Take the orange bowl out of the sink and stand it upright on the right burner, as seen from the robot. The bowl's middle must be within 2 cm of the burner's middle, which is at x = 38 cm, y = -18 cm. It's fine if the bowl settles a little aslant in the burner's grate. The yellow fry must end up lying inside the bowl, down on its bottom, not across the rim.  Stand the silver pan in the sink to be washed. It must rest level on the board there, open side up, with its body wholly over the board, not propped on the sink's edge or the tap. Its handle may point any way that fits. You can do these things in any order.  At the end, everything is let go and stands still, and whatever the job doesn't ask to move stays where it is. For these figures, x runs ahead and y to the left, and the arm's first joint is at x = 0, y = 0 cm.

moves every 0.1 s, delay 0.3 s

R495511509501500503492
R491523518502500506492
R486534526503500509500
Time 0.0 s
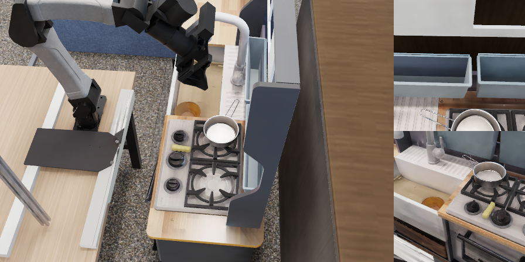C554 R502698437575566495494499400074

R486533521503500509500
R485534519503502510490
R484534520503503510492
R481541525503502511500
R484535519503502510500
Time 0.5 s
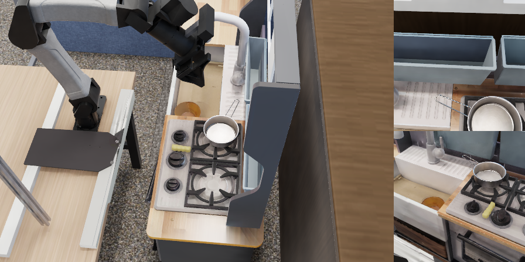C554 R499706445571571499497501400060

R485534518503503509490
R486533519503503509492
R483541525503502511500
R485536519502502510500
R486537519502503510491
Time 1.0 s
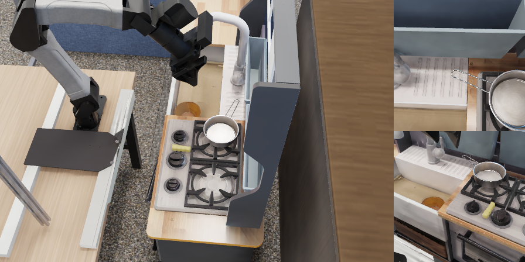C554 R494716454564577502497505400046

R486538520502503510493
R484543525503503512500
R486537519502503511500
R486537518502503510490
R486536520502503509492
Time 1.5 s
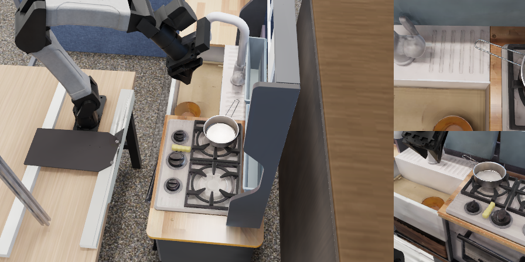C554 R488728463555584505497508400043

R483540524502502510500
R485536519502502510500
R486532515502503509490
R489527513502503507492
R488526515502502507500
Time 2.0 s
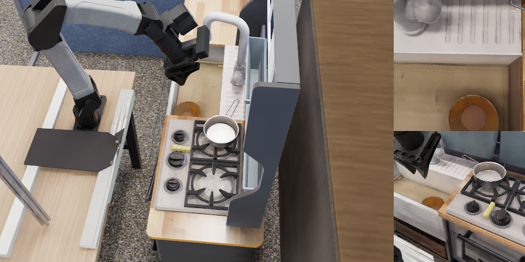C554 R483739472545589507496510401033

R487525513501501507500
R488523510501501507500
R489520507501501506500
R489519506501501506500
R488518506501500506500
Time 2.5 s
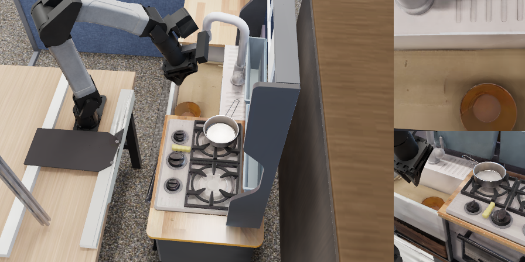C554 R482745477541591508494511401024

R488518506501500506500
R487519506500500506500
R488517505500500506500
R489515503500500506500
R490512500500500505500
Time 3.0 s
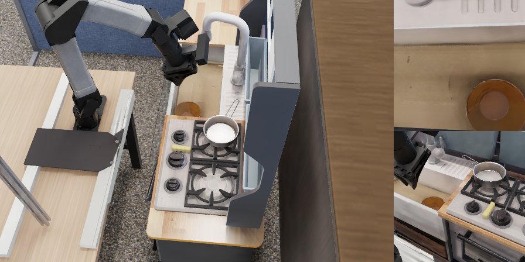C554 R481748479539592509493513401024

R491511500499500504500
R491511499499500504500
R491511499499500504500
R491510499499500504500
R493507500500500503500
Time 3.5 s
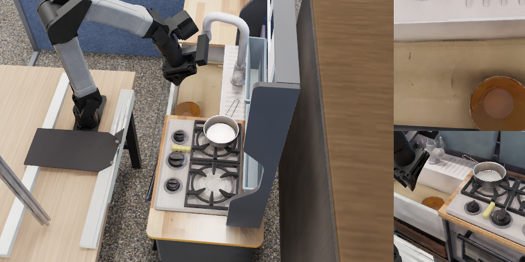C554 R480749480538592509493513401024

R497503500
hold
hold
hold
R509512497
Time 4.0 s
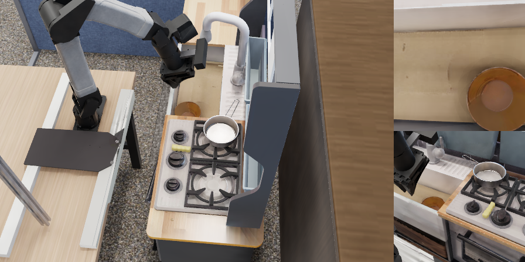C554 R478752480535593509492512401024

R518524495
R517523495
R521525494
R526524497501499497500
R524519499501499497500
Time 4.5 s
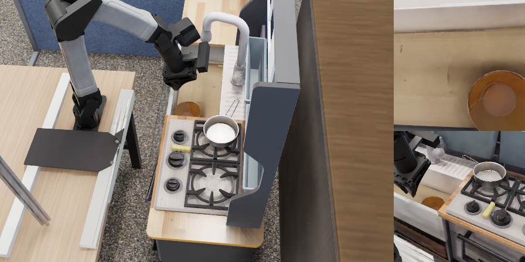C554 R480758479532594508490511401024

R522519498501499497500
R523515500501498495500
R522516501501498495500
R517517500501498496500
R514512501501498496500
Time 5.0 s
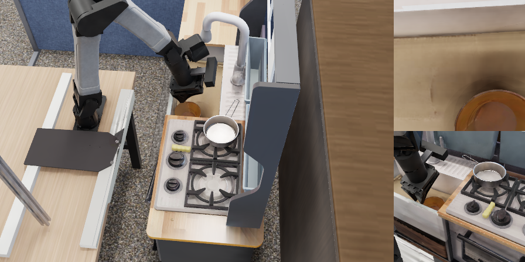C554 R485768477531595508490511401024

R512508501501499496500
R509506500501499497500
R506506498
R504506497
R503505497
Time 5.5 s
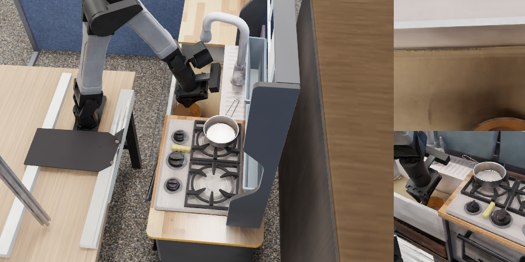C554 R488774478533594509491512401024

R503504497
R502503497
R502502497
R502502497
R502501497
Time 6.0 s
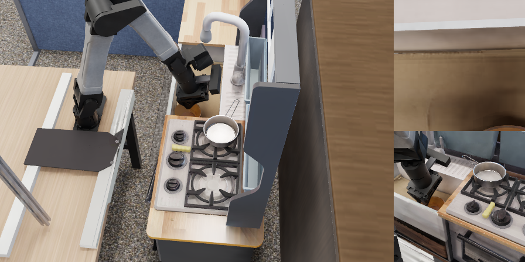C554 R489775478534594510491513401024

R502501497
R501501497499500499485
R501500498499500499485
R501500499499500500493
R500500499499500500494
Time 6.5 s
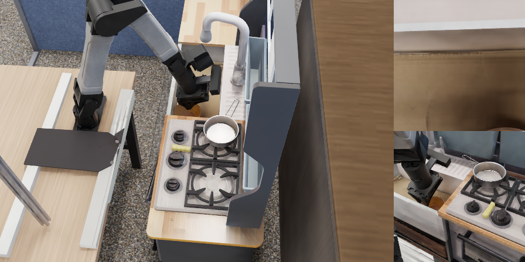C554 R489776478534594509492513401016

R500500499499500500495
R500500499499500500495
R499485501500500500486
R499470503
R499447504
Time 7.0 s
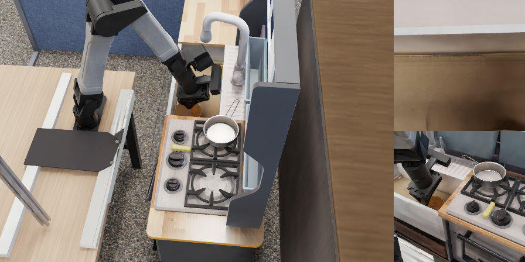C554 R489776478534593510492513401015

R500431505500500501489
R500422502501500501495
R498420498
R491421491500500504500
R486424487499500505500
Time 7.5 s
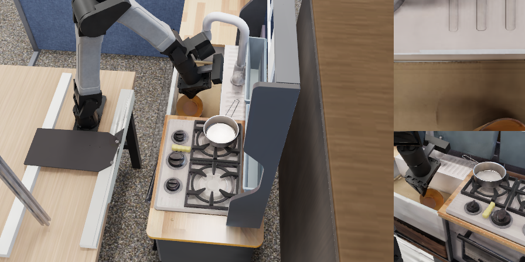C554 R492759478537592509493513401003

R485448487498500506498
R483472491498500506498
R483491494499499506498
R485497496499499505498
R491495498
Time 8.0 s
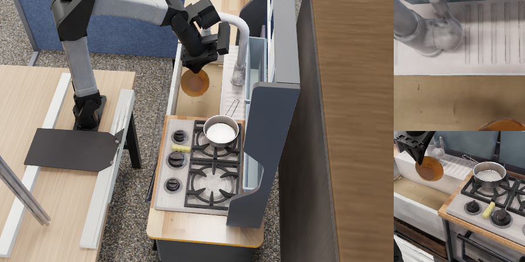C554 R494734477538592509492514401003

R495494499
R497494500
R499493501
R501493501
R502495501
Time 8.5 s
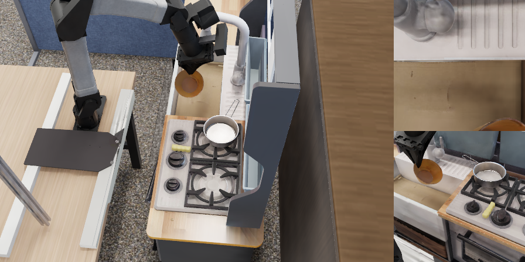C554 R490735475532594508492511401003

R503497501
R503499501
R503499501
R502499501
R502500501
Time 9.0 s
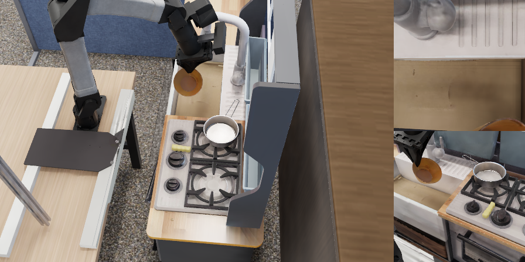C554 R490733475534594509492512401003

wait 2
R502497485497499499498
R503493471494497498498
R503490458491496497498
R500490466492496498498
R499490466491494498498
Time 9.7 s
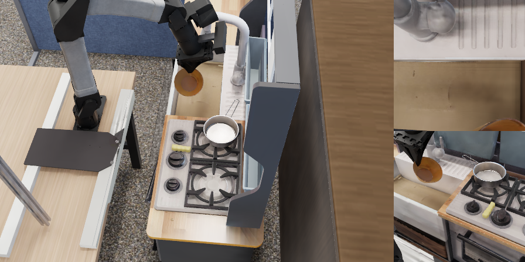C554 R491732471534594507493510401003

R498491462489493498498
R498490455488493498498
R498491463489495499498
R498494463489494499498
R500496461488493499498
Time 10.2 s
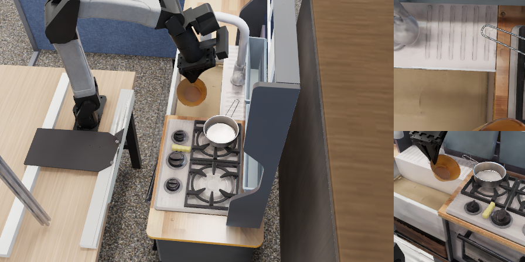C554 R493729458538593502497503400003

R501496454487492499498
R500496462489494499498
R502499463489493498498
R505502462488493498498
R508504456487492497498
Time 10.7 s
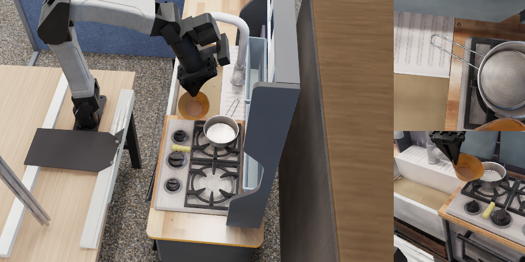C554 R493726443540592493502492400003

R505505464489494498498
R506509465488493498498
R508512463488493498498
R511514457487492498498
R509512464489495498498
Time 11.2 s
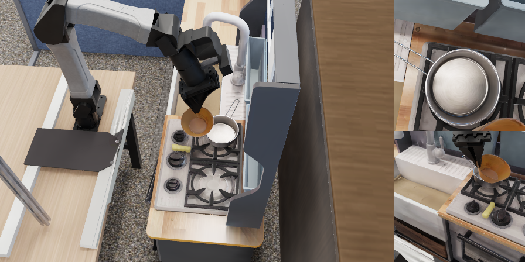C554 R496726430543589486508481402003

R511514465488494499498
R512518464488493499498
R512522458487493500498
R508519465490495500498
R510521471491494500498
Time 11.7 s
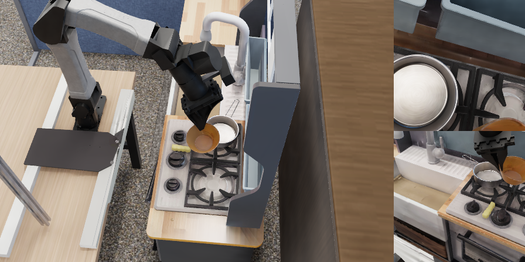C554 R500727416549584479513468406003

R511521477492494499498
R510524479493495500498
R507525481494496501498
R506520485495497500498
R505519490497497500498
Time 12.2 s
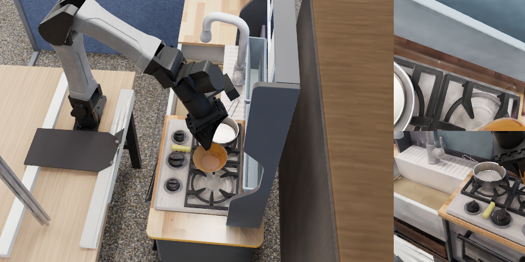C554 R503732404552581472517458411003

R504519494
R502521496
R500522498
R499522499
R499522499
